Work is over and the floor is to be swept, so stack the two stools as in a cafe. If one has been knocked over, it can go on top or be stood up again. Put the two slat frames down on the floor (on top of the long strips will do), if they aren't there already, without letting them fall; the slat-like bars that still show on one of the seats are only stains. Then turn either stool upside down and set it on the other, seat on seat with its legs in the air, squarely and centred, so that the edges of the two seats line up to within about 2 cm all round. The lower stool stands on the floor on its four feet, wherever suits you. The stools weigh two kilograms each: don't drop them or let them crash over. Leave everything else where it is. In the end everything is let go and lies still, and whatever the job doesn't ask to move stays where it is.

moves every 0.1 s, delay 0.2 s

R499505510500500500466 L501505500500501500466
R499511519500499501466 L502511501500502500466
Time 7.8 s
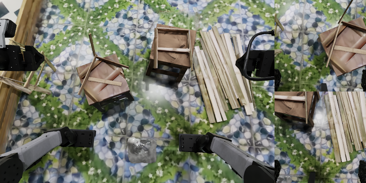C577 R585603295503588547600499496094 L407603302501589546600500497094

R498519531499499501481 L503518500500503501482
R496524539498499501500 L505519499502505501500
R495523539 L505513499504505502500
R495522540499500501500 L507513498504507502500
R496522539499501500500 L508516498503508502500
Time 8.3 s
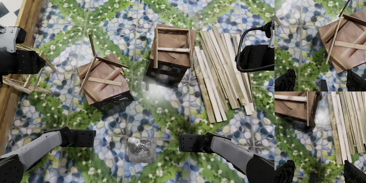C577 R583610304500590543600501500060 L408612301502591541600499496061

R495524542498501500500 L509522496502509502500
R497516532 L507514498502507502500
R496513532 L507513498503507502500
R496512534502502498500 L508514497503508501500
R493517540501501498500 L509522493501509501500
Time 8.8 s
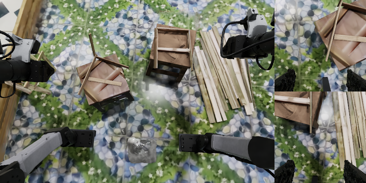C577 R581620315498593537600502501060 L410621299504592538599500490061

R495514533 L507514495502507501500
R496514533501502498500 L508515497502507501500
R495512534503502498500 L509517497502508500500
R493516540503502498500 L510523494501509500500
R494513532502502498500 L508515496501507500500
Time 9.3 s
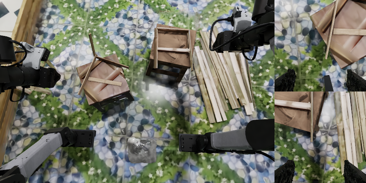C577 R578629326498594534600502502060 L412631295505594535599501483061

R495515532502502498500 L508515498502507500500
R494515534503502498500 L509517499503507500500
R492519540503502498500 L510525496501508500500
R494515532503502498500 L508517498502507500500
R494518531502502498500 L507516502503506499500
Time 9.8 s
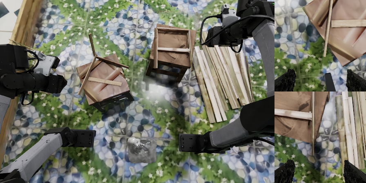C577 R575638336498595532600501502060 L414641292507595530597500477061

R495519531503503498500 L507518505503506499500
R493524537503502497500 L509525504502506499500
R495520529503502498500 L509518504502506499500
R495523528503502498500 L508519507502505499500
R497524528504502498500 L508522511502504499500
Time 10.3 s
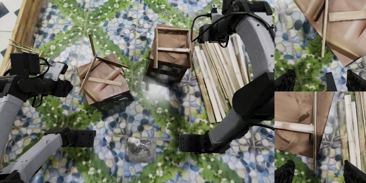C577 R572649346500595531600500502060 L415651291507596528596500473061

R497528531504502498500 L508528510501504499500
R497525526503502498500 L507523508500504499500
R498521523503502498500 L505517510502502499500
R499515521504502498500 L505514511503502499500
R499513520504502498500 L505515509502502499500
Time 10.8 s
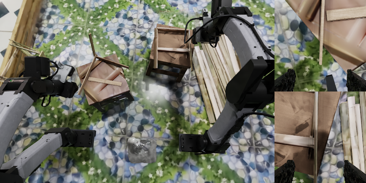C577 R571660352500595530600499501060 L417659293508596528596500471061

R499514518503501499500 L505514507
R499513516503501499500 L505511506
R499510514503501499500 L505510505
R499508514503501499500 L504509504
R499509512 L504509503
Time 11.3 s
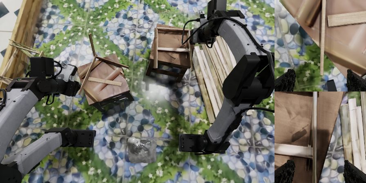C577 R571666355501595532600499501060 L417663296509595529595501470061

R499511511 L504509502
R499511511 L504509502
R499508510 L504507501
R499505509 L503505501
R499502508 L503504500
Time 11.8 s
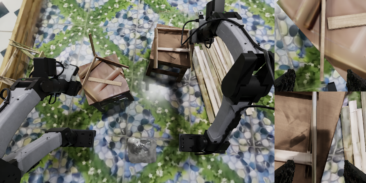C577 R571669357501595532600499501060 L418666297509595529595501469061

R499501508 L503504499
R499502507 L503504498
R499502507 L503504498
R499501506 L502503498
R499500505 L501502499
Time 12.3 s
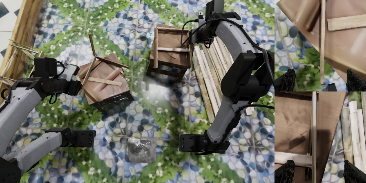C577 R571669357501594533600499501060 L418666297509595530595501469061

R499500503
hold
hold
hold
hold
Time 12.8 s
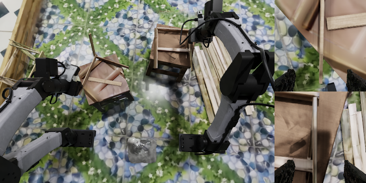C577 R571669359502594534600498500060 L418667297509595529595500469061

R500504501 L501503501
R500508502 L502507502
R500511503 L502510503
R501512504 L502511504
R501511505 L502510506
R500509504 L502507506
R500508505 L502507507
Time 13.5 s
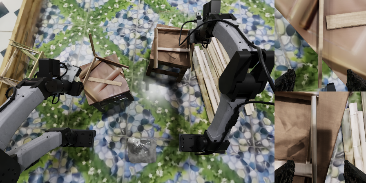C577 R571673360502594533600498500060 L419671297509596528595500469061

R501508505 L502508507
R501509506 L501510506
R501510506 L501510506
R501511506 L501509506
R501508505 L501507507
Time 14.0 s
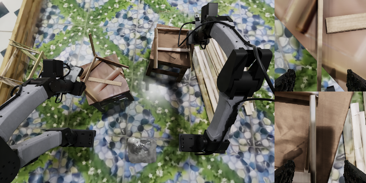C577 R571678361502594533600498500060 L419675298510596528595499469061

R501508505 L501508506
R501508505 L501508507
R501508506 L501508506
R501509505 L500508506
R501508505 L500507505501500502500
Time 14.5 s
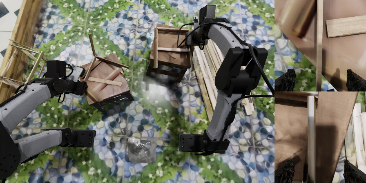C577 R571682363502594533600498500060 L420679300510596528595499469061

R501507504 L500507505
R501507504 L500507505
R501504503 L498505504
R501502502 L497503503
R501500502 L497500502
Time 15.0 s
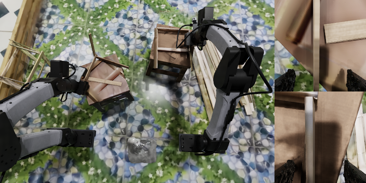C577 R571685364502594533600498500060 L421682301511595528595499468061

R501499502 L497500502
L497500501
L497500501
L497500500
L498500500
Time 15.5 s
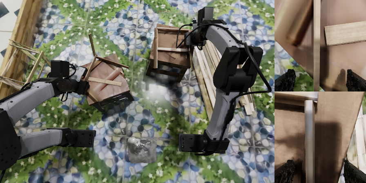C577 R571685364502594534600498500060 L421682301510595529595499468061

hold
hold
hold
hold
R500500499500500501460 L500500500500500500460
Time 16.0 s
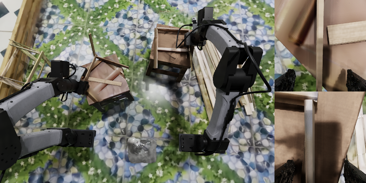C577 R571685364502594533600498500060 L420682301509595529595501469061

R500500500500500501460 L500500500500500500460
R499500499500499500460 L500500500500500500460
R499500499500499500479 L500500500500500500479
R499500499500499500485 L500500500500500500492
R500500499500500500485 L500500500500500500495
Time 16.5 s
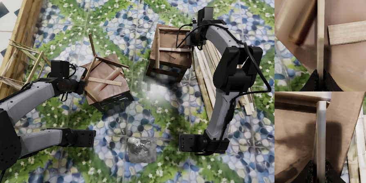C577 R571685364502594534600498500015 L420682301509595529595501469006

R500500499500500500485 L500500500500500499495
L500500500500500500495
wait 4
R500489500 L500490500
R499477500 L501480500
R508464493499496503490 L497463503500498500495
R517450485498493505490 L493446509501495501495
R526454477499490507490 L487450518501490501495
R532457472500489510490 L482462522500487500495
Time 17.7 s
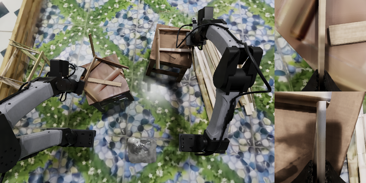C577 R572685363501595531600498503015 L420677301507596527595501469006

R531467468501487511490 L478478519497484500495
R516478473500488509490 L482489511496487500495
R509488470500486509490 L482495515496487500495
R508491469501486510490 L481497520497486499495
R511490466502485511490 L476498528498483499495
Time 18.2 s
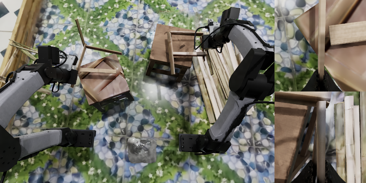C577 R588680353492596528599506510015 L414669309503596527598502483006

R511482480506489509490 L481496524500486499495
R515480482508490508490 L480498525500486500495
R513481480510489508490 L478501528501486499495
R514484474509488508490 L474504535501484499495
R509483481508490507490 L478502528501487500495
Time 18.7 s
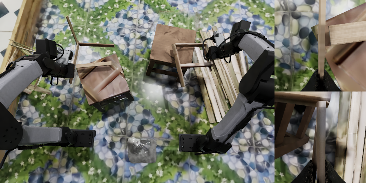C577 R595685340481595524597515521015 L408672316500597523600501499006

R512484481509490507490 L478503530502487501495
R511485479511490507490 L477506533503487502495
R512487471511489507490 L472511538503486502495
R509485478510491506490 L476507531504488502495
R509486480510491505490 L477508530504489503495
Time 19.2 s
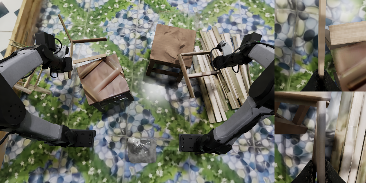C577 R602688328473593526594519529015 L401678325496598518599501514006

R507488479511491504490 L477510532505488504495
R507492471510490505490 L473515539505487504495
R505489477509492504490 L476511531504489504495
R506493479508492503490 L478512530504487504495
R505496478509492501490 L480513532505486504495
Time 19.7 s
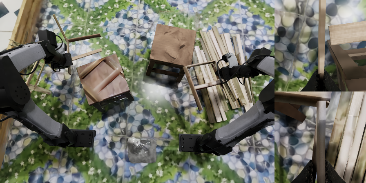C577 R610692317469591528591519536015 L394687333491598517597504525006

R504501472508491501490 L480519537506484504495
R502497478507493502490 L483515529505487503495
R505498480507494500490 L486515527505486503495
R505501479507493499490 L488514528506484503495
R503508471505493499490 L489518534507482503495
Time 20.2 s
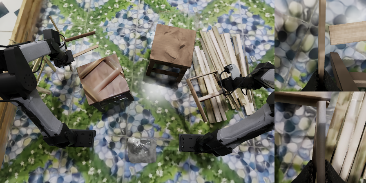C577 R614698307470591530589515543015 L391696339487598515592507538006

R502504477504494500490 L489513527506485503495
R504506478504494499490 L493515526505486503495
R504512475503493498490 L495517527506485503495
R503519466502493498490 L496522532507484503495
R500516470500494499490 L497517525506487503495
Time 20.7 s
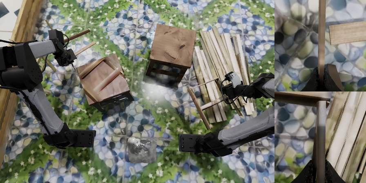C577 R618703298472590532587509549015 L388704347482597515584507554006

R498521470499494499490 L496519523506486503495
R498525470499493498490 L496521526507485503495
R498531464498493498490 L495527531508483503495
R497525468497495500490 L496521525507487503495
R497526472498495499490 L496523521506488503495
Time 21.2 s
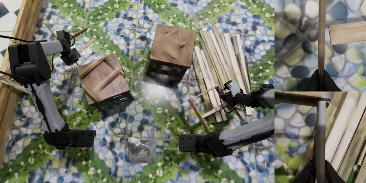C577 R621711287477592532584502554015 L389716353479596516575505566006

R497528475499494498490 L496525521506488503495
R496535471498493498490 L495531526507488504495
R494528474497495500490 L496524520506490503495
R494530479498496501490 L496526514505492503495
R495533484499496501490 L495527514504493503495
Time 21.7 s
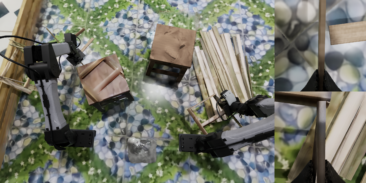C577 R623723277480593530581499558015 L390729358476596516566504575006

R494539484499496502490 L494530519506493504495
R495531487498497502490 L495525516505494503495
R500524494 L496521510503496503495
R502520499 L495517510503497503495
R500521499 L494514512504498503495
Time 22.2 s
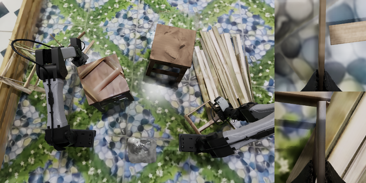C577 R622736273480594528579498561015 L390741359475596516562503579006

R495519496499500503490 L494513510503498503495
R492515495498500504490 L495511508503498503495
R492512495498500504490 L494509508503498503495
R494511496499500504490 L494507508503499503495
R493510496499500504490 L494506509503499503495
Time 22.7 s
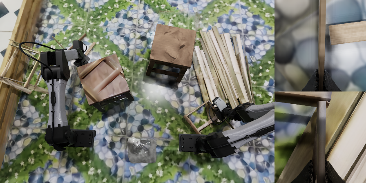C577 R623743274482594529579496562015 L390747359475596516561502579006

R491510495498500505490 L494506509503499503495
R491510494498500505490 L494507509503499503495
R491508494498500505490 L494505508503499503495
R490506495498500505490 L495503508502499503495
R490505494498500505490 L495501506501499503495
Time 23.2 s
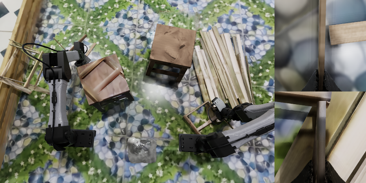C577 R624746274483594529578495562015 L390750360475595517561502579006

R490505494498500505490 L496501505501499503495
R490505494498500505490 L496501503
R490505494498500505490 L496501503
R490505495498500505490 L496500503
R490504495498500505490 L497500501
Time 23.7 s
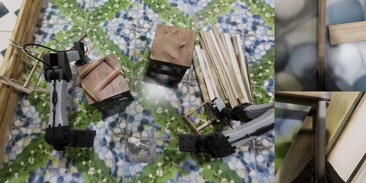C577 R624746274483594529578495562015 L389750361474595518561501579006

R490505495498500505490
R490504495498500505490
R490504495498500505490
R490504495498500505490 L501501498
R490505494498500505490 L501501498
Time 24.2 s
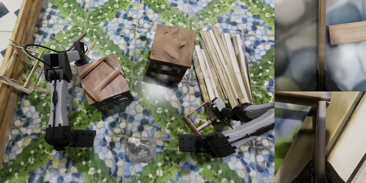C577 R624746274483594529578495562015 L388750362472594519560502580006

R490505495498500505490
R490504495498500505490
R495502497499500503540 L500500500500500500540
R500500500500500500540 L501500500500500500540
R500500500500500500539 L501500501500500500540
R501499500500500500511 L501500500500500500519
R503489496500500500505 L503493498500500500512
